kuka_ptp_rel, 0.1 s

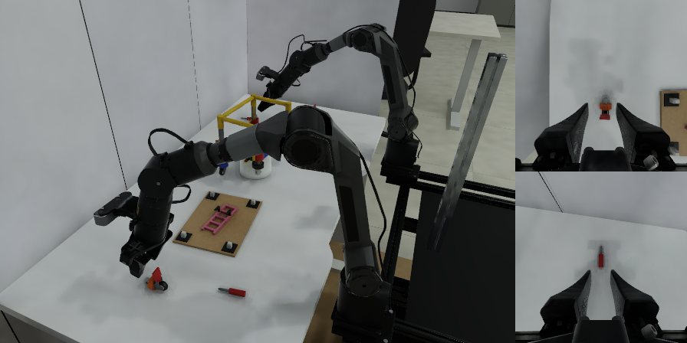R joints -13 114 -77 35 27 -53, 492 -379 65, 60 11 -80, 18 -98 0, 31. L joints 17 105 -76 1 48 14, 396 432 74, 26 11 -96, 6 -99 -9, 46. Camera -31 842 643, 34 -77 -55, -91 -41 0

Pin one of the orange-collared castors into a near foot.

R: GRIP(32.0)
L: PTP_REL {A1 0.12, A2 -0.14, A3 0.02, A4 -0.27, A5 0.76, A6 0.16}
L: GRIP(48.1)
